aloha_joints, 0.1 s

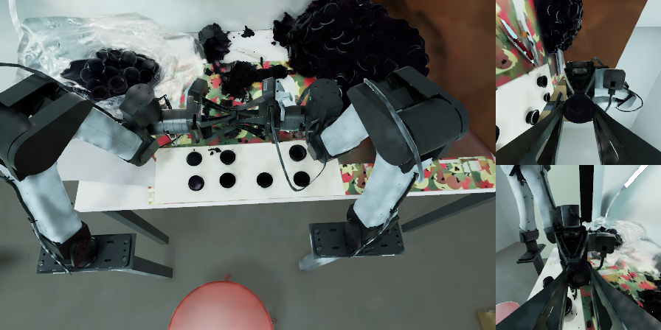R joints 21 103 24 77 -64 0, 260 -53 148, 10 99 -2, 99 -10 -3, 33. L joints -34 112 36 76 56 -90, 255 -31 143, -1 -100 -1, 1 -1 100, 43. Camera -103 -55 719, 39 -2 -92, -5 -100 0
[-0.591, 1.961, 0.622, 1.325, 0.981, -1.570, 0.44, 0.361, 1.805, 0.419, 1.350, -1.116, -0.005, 0.34]

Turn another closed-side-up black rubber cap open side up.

[-0.596, 1.973, 0.626, 1.317, 0.978, -1.575, 0.36, 0.363, 1.792, 0.416, 1.356, -1.113, -0.010, 0.30]
